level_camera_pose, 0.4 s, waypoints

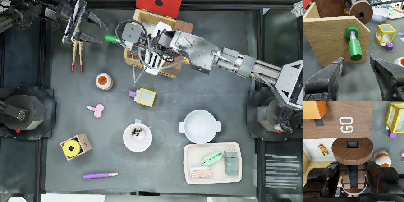R -17 750 202, -38 92 12, -31 -1 -95, 38. L -170 777 276, 90 27 -33, -34 -2 -94, 44. Camera 910, 0 100 6, 100 0 0
R496687301462592512469499405038 L458694319590527467466498406044

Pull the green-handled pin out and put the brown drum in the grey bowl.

R492682285460591513470500405020 L451698320581532451448502415044
